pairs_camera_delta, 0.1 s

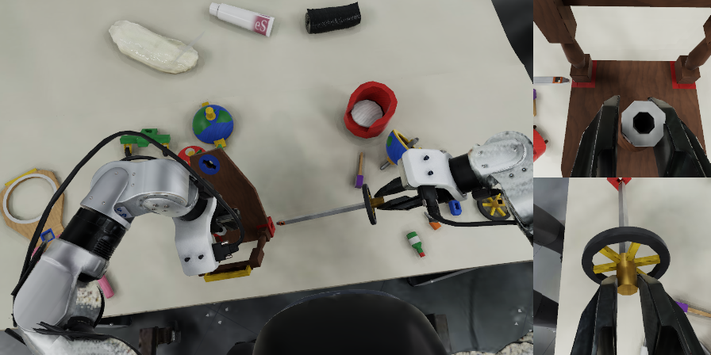R 175 35 577, -73 33 60, -9 -92 39, 14. L -61 78 602, 39 40 83, -92 22 32, 20. Camera 686, 0 -37 -93

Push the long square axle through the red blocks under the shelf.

R: position x=-4 y=+4 z=+4 rotation rx=-1.1 ry=-0.6 rz=+0.7 grip=-14 | L: position x=+0 y=+0 z=+0 rotation rx=+0.0 ry=-0.1 rz=+0.0 grip=-20
